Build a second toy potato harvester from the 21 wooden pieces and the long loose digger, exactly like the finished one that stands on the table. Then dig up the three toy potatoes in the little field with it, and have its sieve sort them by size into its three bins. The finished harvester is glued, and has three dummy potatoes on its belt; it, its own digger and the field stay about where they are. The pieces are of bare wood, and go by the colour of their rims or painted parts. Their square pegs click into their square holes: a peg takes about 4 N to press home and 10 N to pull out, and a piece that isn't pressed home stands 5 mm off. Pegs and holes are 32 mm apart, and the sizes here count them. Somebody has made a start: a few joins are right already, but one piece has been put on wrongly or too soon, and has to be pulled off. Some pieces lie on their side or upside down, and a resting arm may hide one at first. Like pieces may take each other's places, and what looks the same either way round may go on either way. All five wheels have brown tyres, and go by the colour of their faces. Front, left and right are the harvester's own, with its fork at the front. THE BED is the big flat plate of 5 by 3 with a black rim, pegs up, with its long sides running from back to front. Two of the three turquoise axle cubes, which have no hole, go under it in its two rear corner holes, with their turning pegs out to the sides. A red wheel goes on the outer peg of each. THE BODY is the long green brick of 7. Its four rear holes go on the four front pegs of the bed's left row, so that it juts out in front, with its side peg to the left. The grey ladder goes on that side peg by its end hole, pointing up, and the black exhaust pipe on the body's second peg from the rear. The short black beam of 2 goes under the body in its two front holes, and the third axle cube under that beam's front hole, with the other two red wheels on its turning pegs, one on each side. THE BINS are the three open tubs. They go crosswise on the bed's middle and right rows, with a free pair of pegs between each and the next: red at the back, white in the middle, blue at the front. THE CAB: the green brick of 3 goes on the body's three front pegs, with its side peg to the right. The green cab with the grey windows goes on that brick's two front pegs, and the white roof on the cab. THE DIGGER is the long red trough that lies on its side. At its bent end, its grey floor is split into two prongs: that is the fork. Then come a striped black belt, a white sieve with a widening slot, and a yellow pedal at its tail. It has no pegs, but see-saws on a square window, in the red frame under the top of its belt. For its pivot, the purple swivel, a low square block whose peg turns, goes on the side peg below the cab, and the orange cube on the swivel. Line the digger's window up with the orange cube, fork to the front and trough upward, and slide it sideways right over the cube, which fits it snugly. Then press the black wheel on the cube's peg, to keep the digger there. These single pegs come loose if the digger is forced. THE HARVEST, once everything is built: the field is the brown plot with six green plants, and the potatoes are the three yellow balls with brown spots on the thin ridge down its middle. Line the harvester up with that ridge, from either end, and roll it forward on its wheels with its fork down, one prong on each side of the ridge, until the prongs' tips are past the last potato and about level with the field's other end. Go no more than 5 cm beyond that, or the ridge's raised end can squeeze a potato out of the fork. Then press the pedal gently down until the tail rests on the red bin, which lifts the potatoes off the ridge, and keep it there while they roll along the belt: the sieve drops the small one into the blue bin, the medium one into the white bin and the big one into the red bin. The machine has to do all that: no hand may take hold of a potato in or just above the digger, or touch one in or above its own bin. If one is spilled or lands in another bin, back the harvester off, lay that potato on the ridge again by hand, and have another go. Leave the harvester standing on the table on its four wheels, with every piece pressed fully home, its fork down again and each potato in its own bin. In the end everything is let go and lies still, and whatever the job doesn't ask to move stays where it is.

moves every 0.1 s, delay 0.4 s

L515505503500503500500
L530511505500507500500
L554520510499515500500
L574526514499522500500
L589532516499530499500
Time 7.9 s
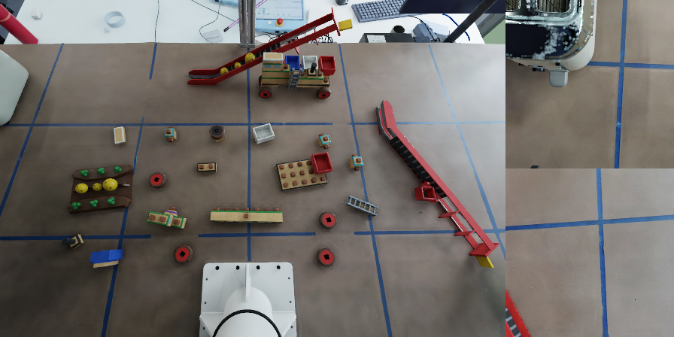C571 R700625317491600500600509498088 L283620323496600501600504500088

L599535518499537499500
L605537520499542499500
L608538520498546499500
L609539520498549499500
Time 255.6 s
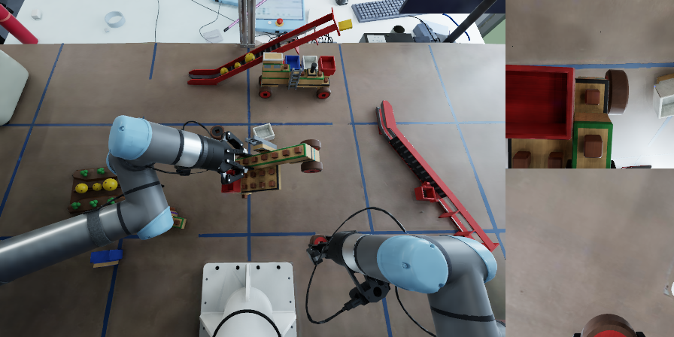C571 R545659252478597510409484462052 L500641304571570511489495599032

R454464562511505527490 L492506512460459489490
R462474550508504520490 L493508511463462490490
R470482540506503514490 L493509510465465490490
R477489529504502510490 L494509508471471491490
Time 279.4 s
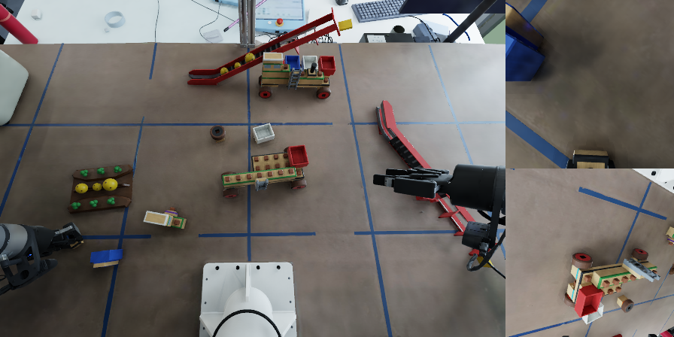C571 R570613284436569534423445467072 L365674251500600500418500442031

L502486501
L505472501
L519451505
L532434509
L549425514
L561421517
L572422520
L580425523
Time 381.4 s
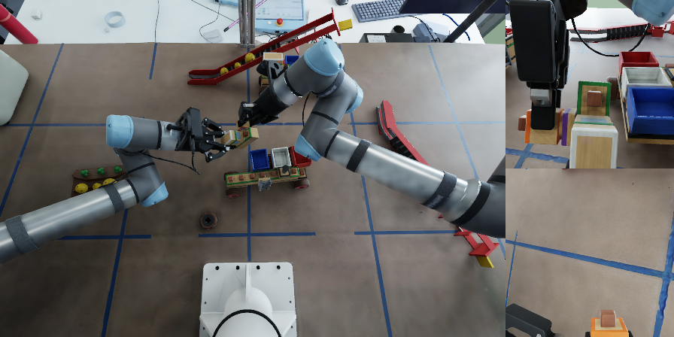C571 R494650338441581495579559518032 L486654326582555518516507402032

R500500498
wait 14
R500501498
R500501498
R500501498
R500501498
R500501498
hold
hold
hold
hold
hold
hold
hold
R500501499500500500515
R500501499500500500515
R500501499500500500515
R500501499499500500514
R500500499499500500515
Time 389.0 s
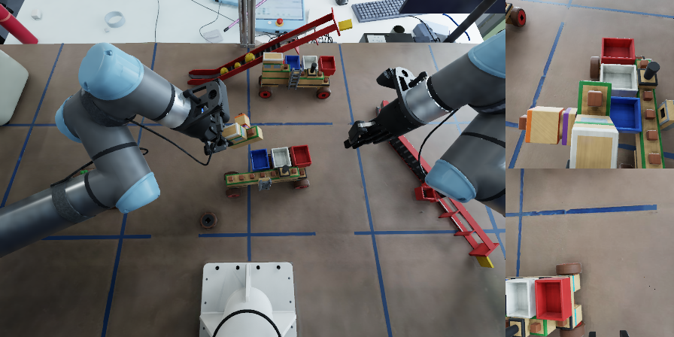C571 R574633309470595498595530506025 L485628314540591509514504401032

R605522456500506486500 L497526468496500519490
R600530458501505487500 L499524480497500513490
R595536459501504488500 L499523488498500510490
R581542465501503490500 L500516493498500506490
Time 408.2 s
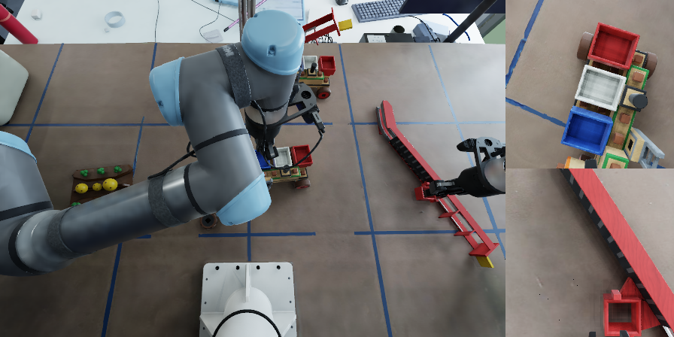C571 R638657283499600500600501495025 L507633309500600500541500409001

L500533500
L500522500
L500514500
L500508500
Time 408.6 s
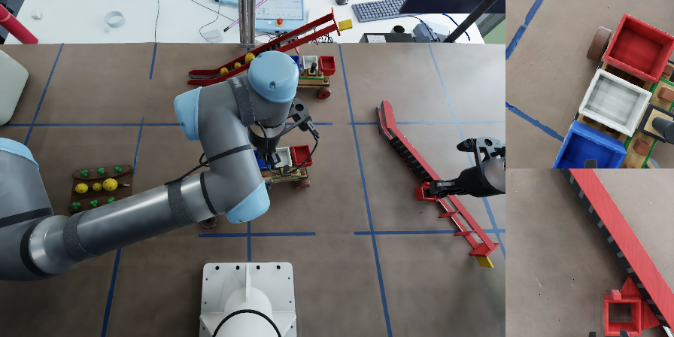C571 R638657283499600500600501495025 L508646310500600500549500413001

L500504500
hold
hold
hold
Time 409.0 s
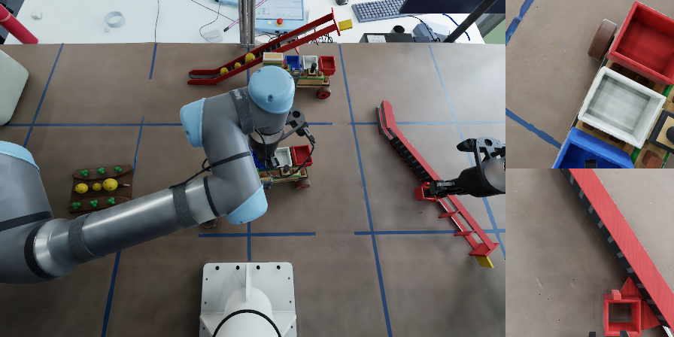C571 R638657283499600500600501495025 L508652310500600500550500413001

hold
hold
L500500500
L500502500
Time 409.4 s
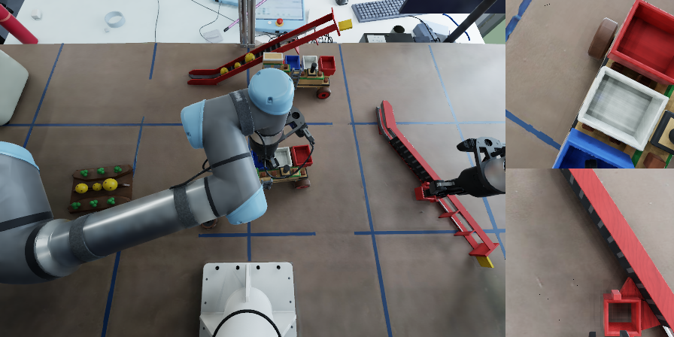C571 R638657283499600500600501495025 L508653310500600500550500413001

L500502500
L500503500
L500503500
L500503500
L500503500
L500503500
L500503500
L499503500
L499504500
L499504500
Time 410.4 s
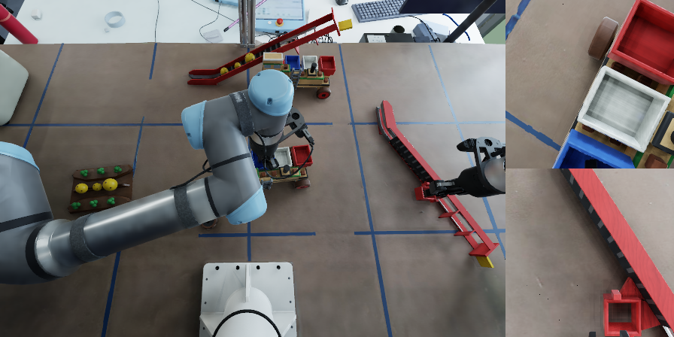C571 R638657283499600500600501495025 L508653310500600500550500413001

L500504500
L500503500
L500503499
L500503499
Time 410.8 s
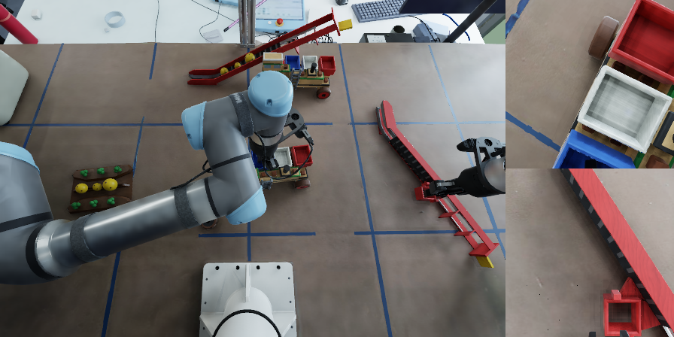C571 R638657283499600500600501495025 L508654310500600500550500413001

L500504499
L500504499
L499504499
L499504500
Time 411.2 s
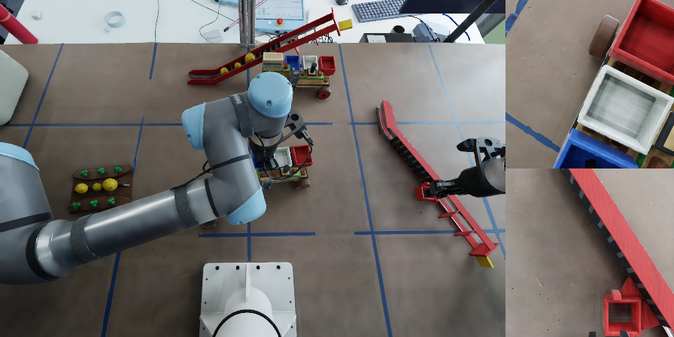C571 R638657283499600500600501495025 L508654310500600500550500413001

L499504500
L499504500
L499503500
L499503499
L499502499
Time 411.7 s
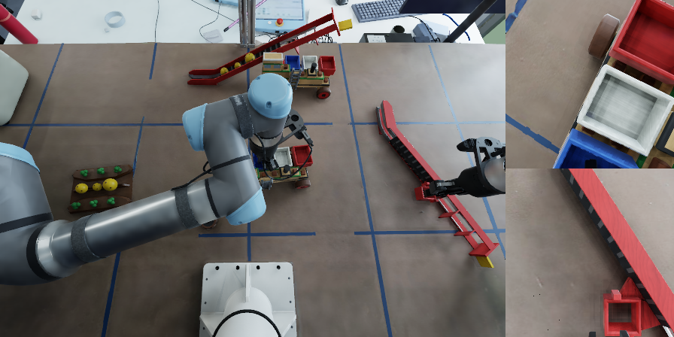C571 R638657283499600500600501495025 L508655310500600500550500413001

hold
hold
hold
L500502499
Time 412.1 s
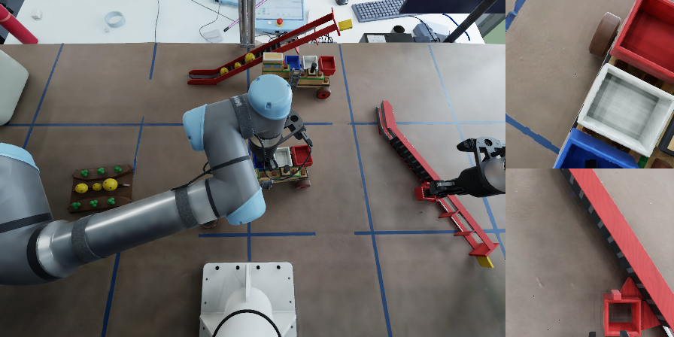C571 R638657283499600500600501495025 L508656310500600500550500413001

hold
hold
hold
L499502499
L499502499
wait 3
R500498499 L499483499
R500495499 L499465499
R500498499 L499447499
R500501499 L501431501
R501502500 L502424502
R501502500 L502421502
R501502500 L501438502
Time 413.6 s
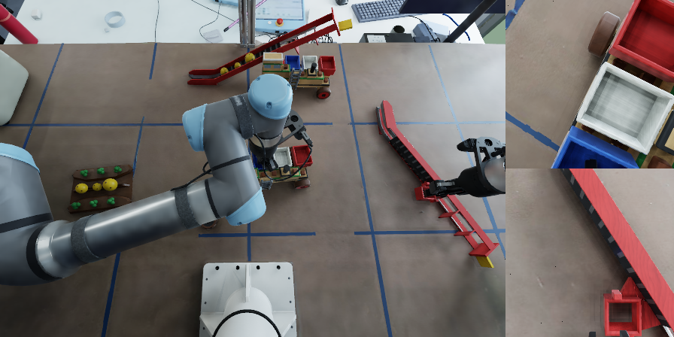C571 R638656283499600500600501495025 L507652309499600499550500414001

L501456501
L501473501
L501484501
L502490501
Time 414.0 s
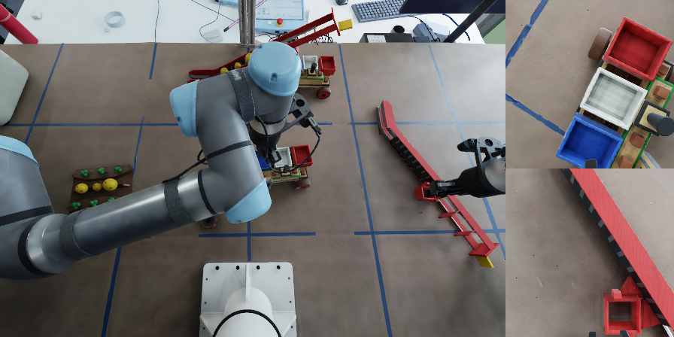C571 R638657283499600500600501495025 L508636310499600499550500414001

L502493502
L502495502
L501496501
hold
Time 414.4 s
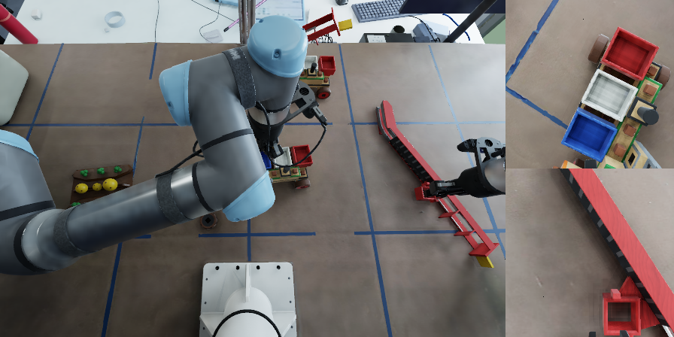C571 R638657283499600500600501495025 L508630309499600499550500414001

hold
hold
hold
L500502500
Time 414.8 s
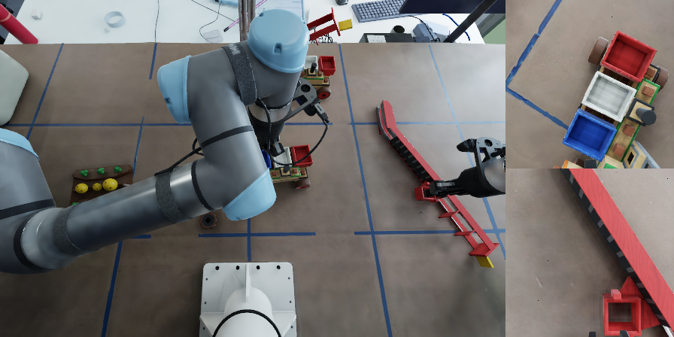C571 R638657283499600500600501495025 L508628310500600500550500414001

L500502500
hold
hold
L499502500
L499502500
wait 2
R501514504500501499500
R501529508
R502542509
R501550508
R501543505
R500534503
R500522501
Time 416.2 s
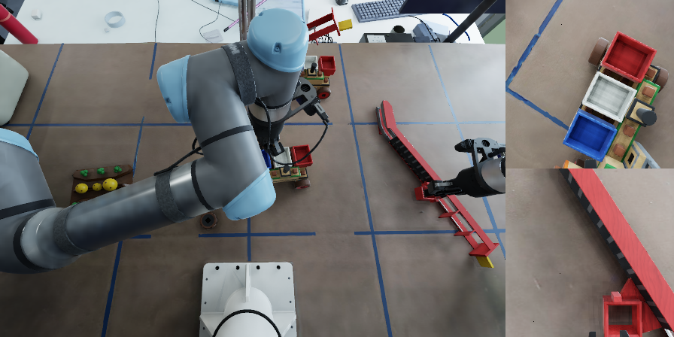C571 R638661284500600500600500494025 L508629310500600500550500414001

R500513501
R500507500500500500476
R500504500500500500476
R500502500500500500476
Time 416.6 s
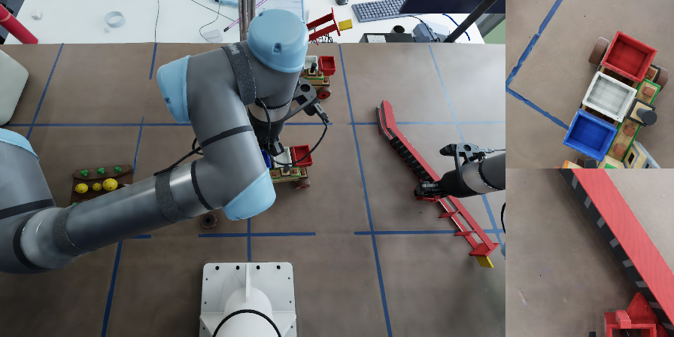C571 R638670285500600500600500494025 L508629310500600500550500414001

hold
R500501500500500500483
R500500500500500500495
R500500500500500500495
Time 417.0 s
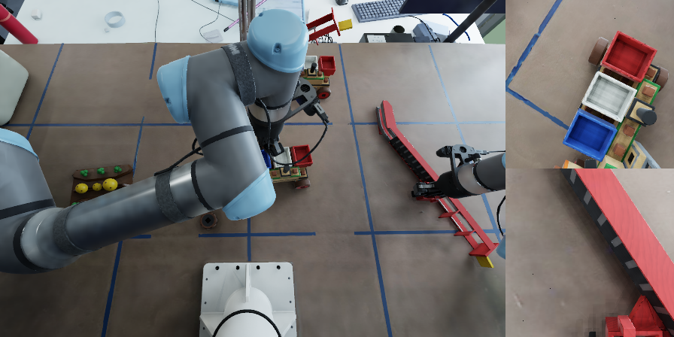C571 R638672285500600500600500494018 L508629310500600500550500414001

R500500500500500500495
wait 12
R499485501501499500495 L489492498
R497470502502497501495 L477484496
R484447507506492502495 L454479492
R474430511509488502495 L434477490
R455422517514482503495 L417477487
R441420523517478503495 L406479485
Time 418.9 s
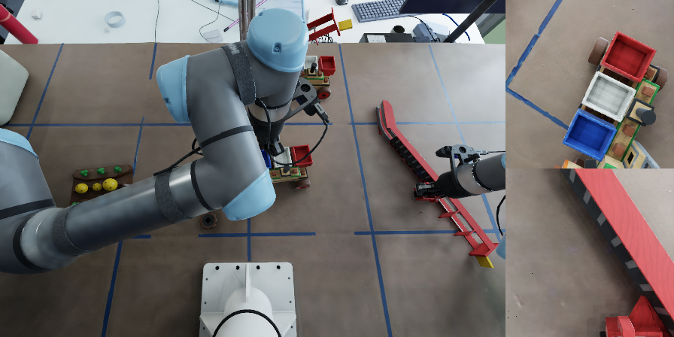C571 R638671285500600501600500494006 L507628309500600500550500413001

R427426528521474502495 L400481484
R417432531523471502495 L397482483
R408442534525469500495 L395484483
R401450536527467499495 L395485482
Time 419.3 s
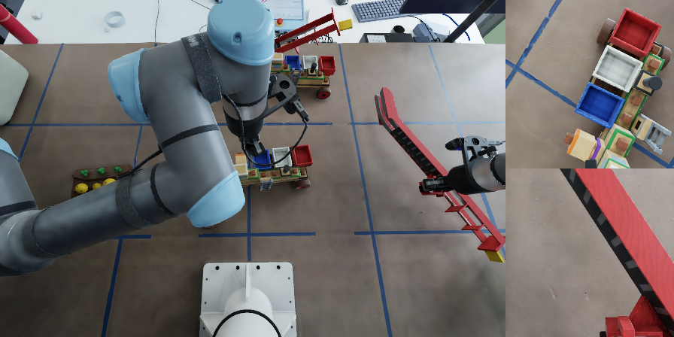C571 R630655289497600509600503506006 L492622307500600500550500413001

R397458538530466497495 L394486482
R395465539531465495495 L394486482
R393471539533465493495 L399487483
R392475539534466491495 L404488484
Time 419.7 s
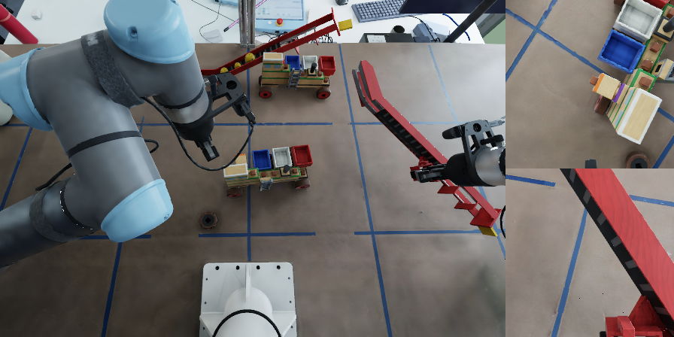C571 R610640296491596527595500530006 L467618303500600500550500413001

R391479539535467489495 L416490486
R391483539535469487495 L426491487
R391487540535471485495 L441493490
R390489540535473484495 L454495492
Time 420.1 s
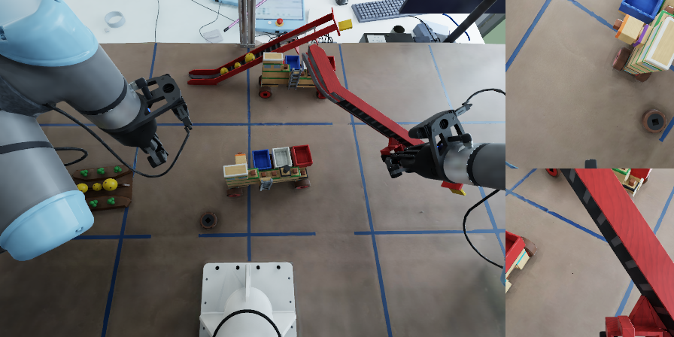C571 R585632306484587547583485555006 L442616298500600500550500413001

R390492540534475483495 L466496494
R390495539533478483495 L474497496
R393498538531481484495 L493475505499501497540
R395501537528484484495 L509453514497502494540
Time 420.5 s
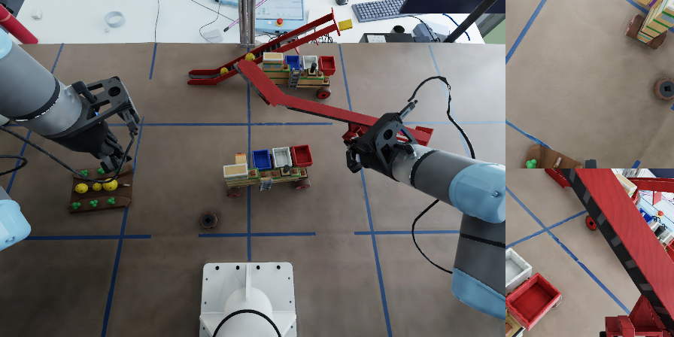C571 R559629316478572566564460566006 L426614295500600500550500413001

R406504533524487486495 L530439526495503490540
R415506530520490488495 L546432536493503487540
R432507524515493491495 L561440546492504484540
R446507519511495493495 L571450554491504482540
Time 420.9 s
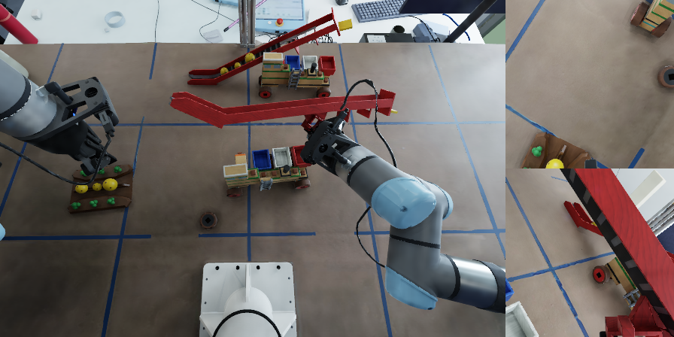C571 R532628325473555579545435561006 L421611295501600499550499413001

R461506514508496495495 L578465559490504480529
R471506511506497496495 L583478563490504479528
R481504507504498498495 L585492564490504479520
R489502504 L585504565490504479507
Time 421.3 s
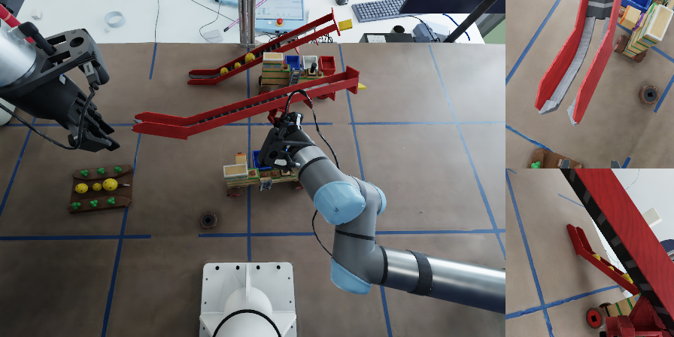C571 R513630332471545584533422553006 L433596304512599493546488412041

R494501502 L580517561491504480500
R497500501 L575527556491504482500
L563535545493503485500
L552540534494503488500
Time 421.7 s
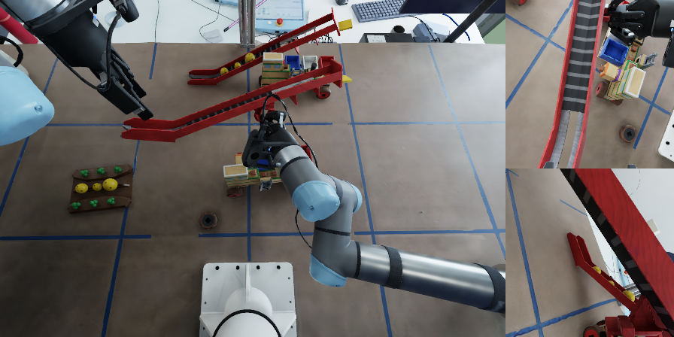C571 R506631334470542586530419550006 L453591318529595484540473412069

L539538521496502491500
L529534512497501494500
L520528506498501496500
L515523502498501497500
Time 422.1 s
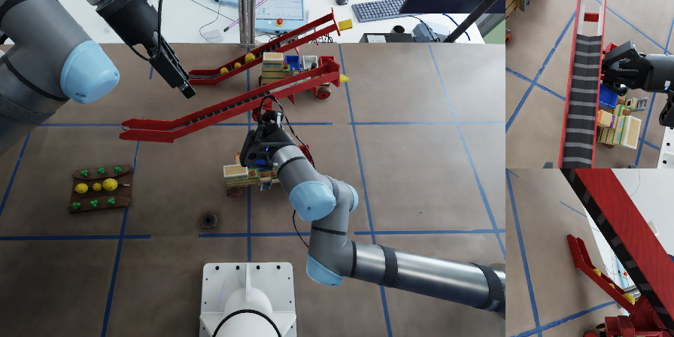C571 R506631334470542586530418550006 L471598331542588478533463413069

L509516500
L505511500
L503507499
L501504500
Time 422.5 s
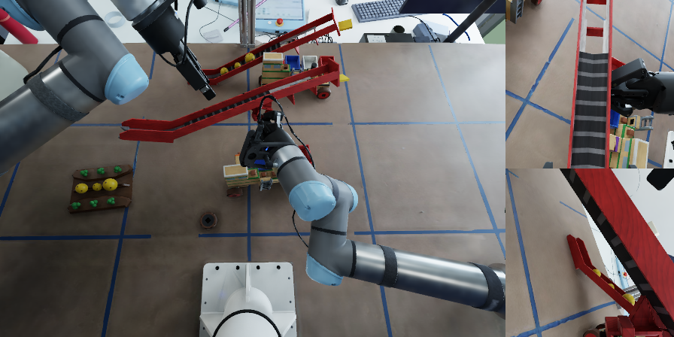C571 R506631334470541586530418550006 L477605334546585475530459414069

L501503500
hold
hold
hold
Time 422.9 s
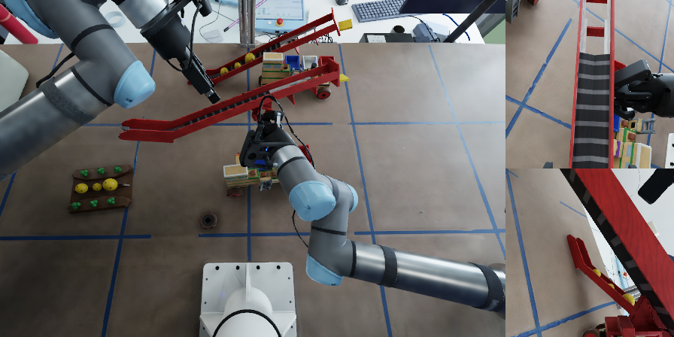C571 R506631334470541586530418550006 L479607334546585474529458414069

hold
hold
hold
hold
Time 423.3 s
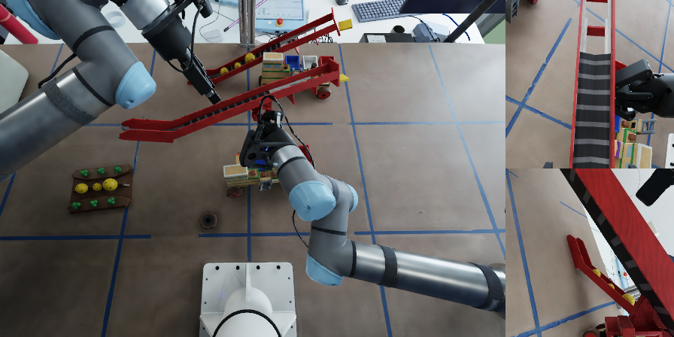C571 R506631334470541586530418550006 L479608334547585474529458414069

L511508497
L522518495
L527528492
L530537490
L524532491
L518526493
L511517495
L506510497
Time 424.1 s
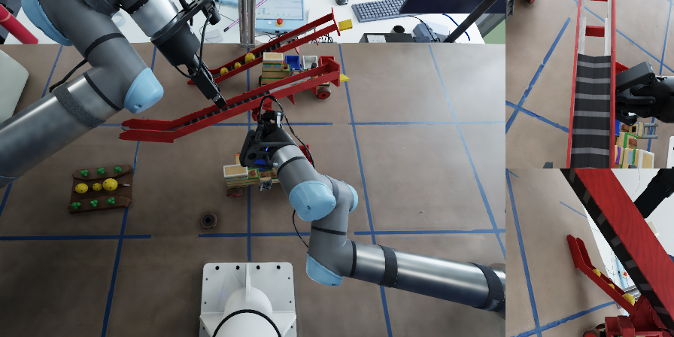C571 R506631334470541586530418550006 L484613333546585474529458414069

L503505499500500501460
L501502500500500501460
L500501500500500501460
hold
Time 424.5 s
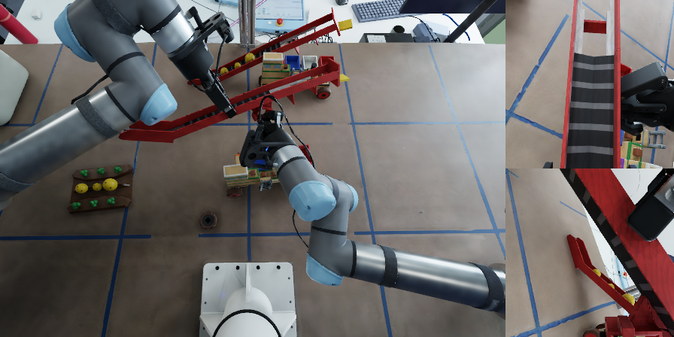C571 R506631334470542586530418550006 L488619331546585474529458414069

L500500500500500500460
L500500500500500500460
L500500500500500500460
L500500500500500500460
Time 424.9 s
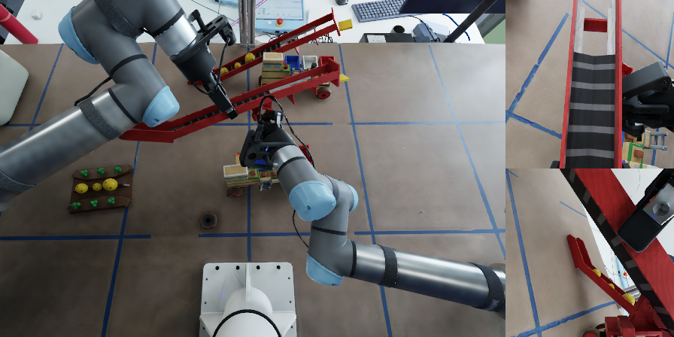C571 R506631334470542586530418550006 L488619331546585474529458414050

hold
hold
hold
hold
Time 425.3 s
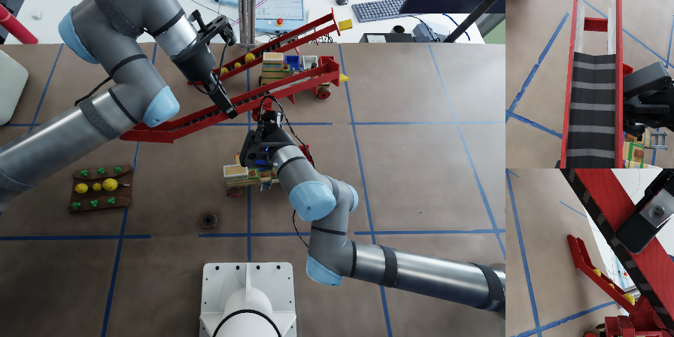C571 R506631334470542586530418550006 L488619331546585474529458414050

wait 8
R500500500500500500519
R500500500500500500519
R500500500500500500519
R500500500500500500519
R500500500499500500515
hold
hold
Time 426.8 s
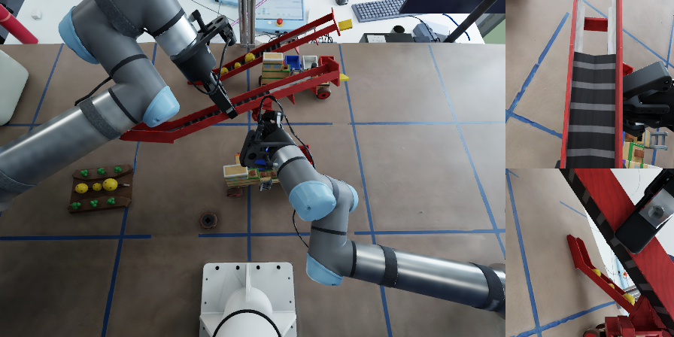C571 R506631334470541586530418550010 L488619331546585474529458414050

hold
hold
hold
hold
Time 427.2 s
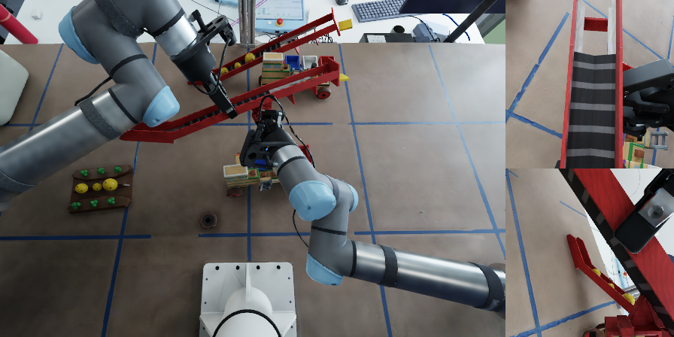C571 R506631335470542586530419550025 L488619331546585474529458414050

hold
R504496490
R507491481
R510487471
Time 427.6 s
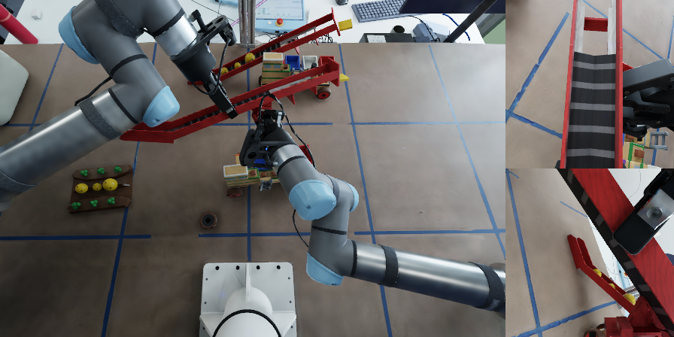C571 R506631334470542586530419550025 L488619331546585474529458414050

R511484464
R511468465
R511453467
R507443478 L493511496503501497490
R504438488 L487521492507502495490
R501443497 L476539487516504489490
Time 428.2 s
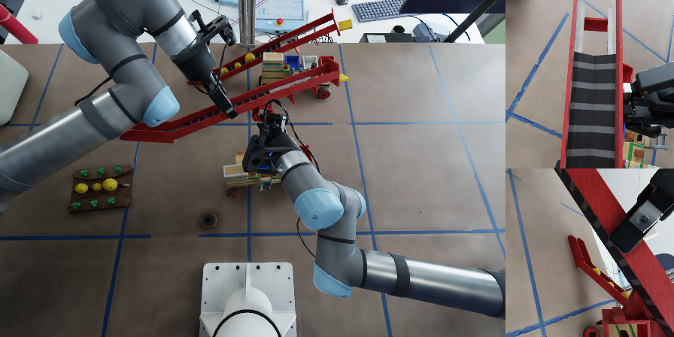C571 R508627328470542586530419550025 L488619331546585474529458414050

R499449502 L468551482524506485490
R498460505 L464557480530507482490
R497469505 L462560478534508481490
R497476505 L465554479532507483490
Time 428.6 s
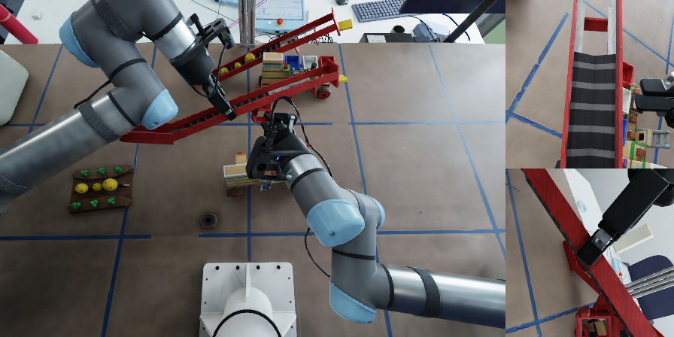C571 R510614323470542586530419550025 L486622330548585476527460412050

R498481504 L468549481528506486490
R498486503 L475538485522504490490
R498491502 L480529488516503493490
R499495501 L484523491511502495490
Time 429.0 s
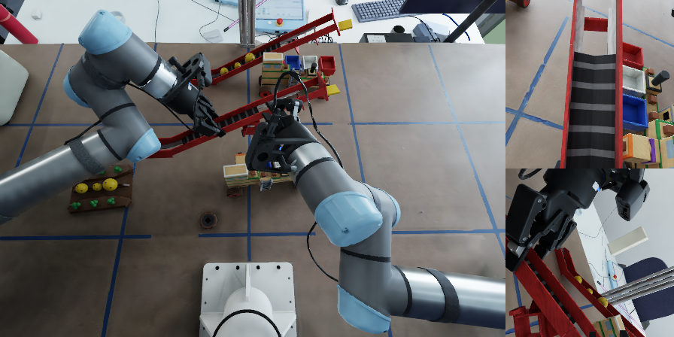C571 R509605324470542586530419550025 L478637325558581494517480403050

R499497501 L487519493508501497490
R499498500 L491513496505500498490
L494509498503500499490
L496506499
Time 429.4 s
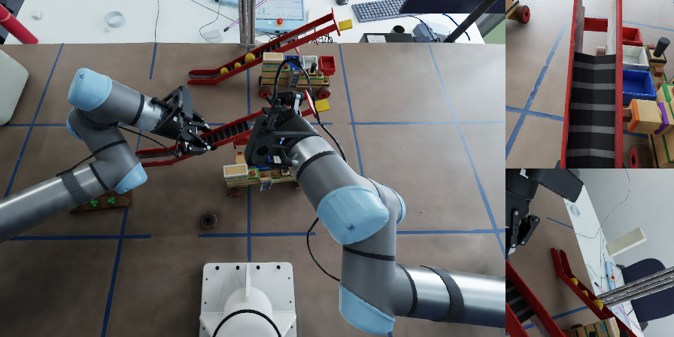C571 R509602325470542586530419550025 L472646322565576505512496401050

L497503500
L498502500
L498502500
L499501500
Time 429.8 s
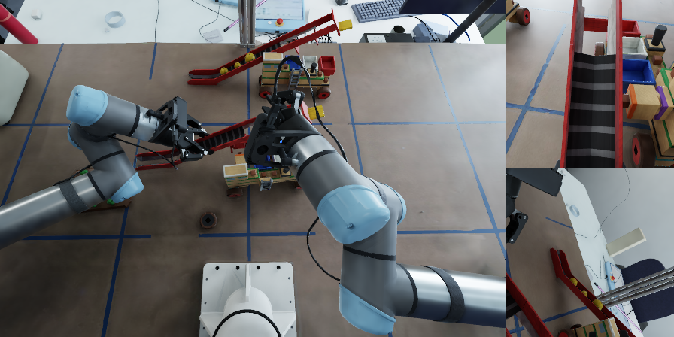C571 R509602325470542586530419550025 L470648321566574508512500401050

L499501501
hold
hold
hold
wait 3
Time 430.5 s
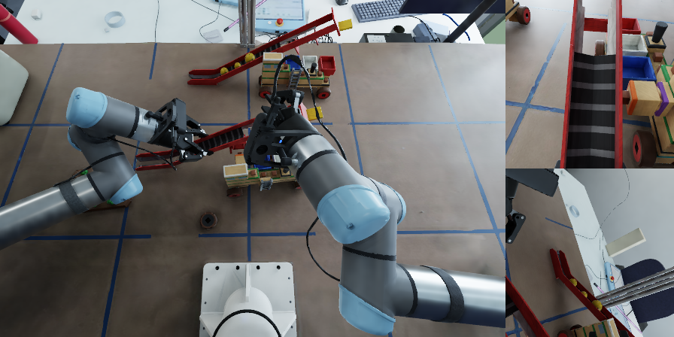C571 R509601325470542586530419550025 L470649321566574508512500401050

R508488500500500500540
R516476499500500500540
R524457491500500498540
R530442483500499496540
R521449472498493484540
R510460463496488472538
R498479461493481462524
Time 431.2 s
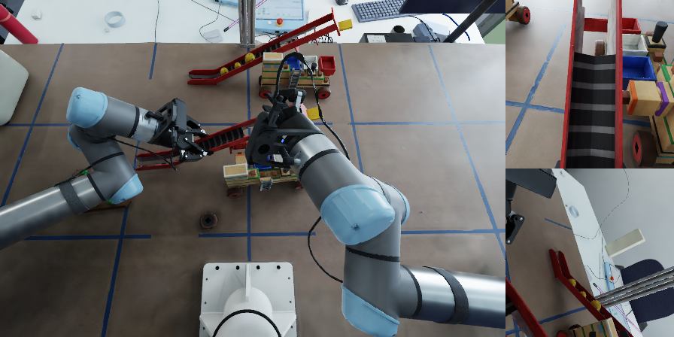C571 R511598324470542586530419550032 L470649321566574508512500401050

R489494462492477456519
R485505466491473453516
R483512470490471453507
R482516474489468454500
